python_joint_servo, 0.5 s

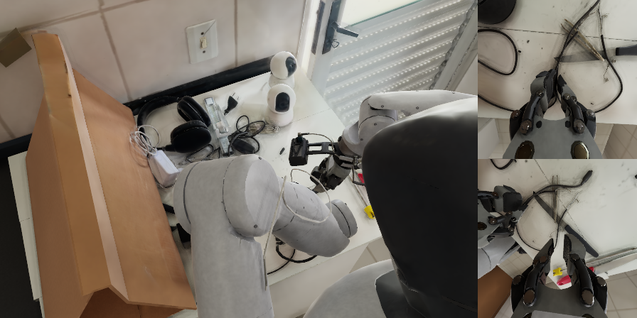R joints 31 -47 -31 -105 20 -4 54, 403 -103 69, 4 37 -93, 83 -52 -17, 17. L joints 136 98 -136 -113 -129 33 33, 352 4 12, 44 4 -90, 13 -99 2, 3. Camera -1 261 956, 52 -20 -83, -36 -93 0
right.servo_j([0.534, -0.816, -0.535, -1.826, 0.347, -0.071, 0.939])
right.gripper.move(0.017)
left.servo_j([2.380, 1.717, -2.373, -1.968, -2.243, 0.584, 0.578])
left.gripper.move(0.003)

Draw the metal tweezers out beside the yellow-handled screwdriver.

right.gripper.move(0.018)
left.servo_j([2.351, 1.705, -2.375, -2.053, -2.262, 0.495, 0.734])
left.gripper.move(0.000)
